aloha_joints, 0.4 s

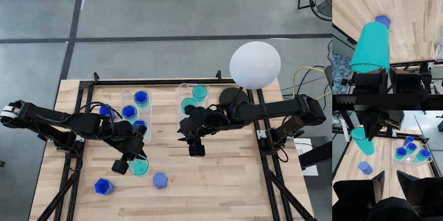R joints 4 91 82 -39 3 -1, -21 -33 245, 0 68 -73, 100 5 5, 27. L joints -10 76 62 -33 11 7, -97 108 222, -30 -63 -71, 92 -38 -5, 6. Camera -285 20 1018, 43 0 -90, -1 -100 -1
[-0.171, 1.323, 1.083, -0.576, 0.193, 0.119, 0.07, 0.066, 1.592, 1.424, -0.676, 0.048, -0.020, 0.34]

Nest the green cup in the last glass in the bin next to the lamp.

[-0.112, 1.459, 1.211, -0.549, 0.027, -0.061, 0.00, 0.141, 1.670, 1.561, -0.746, 0.056, -0.001, 0.35]
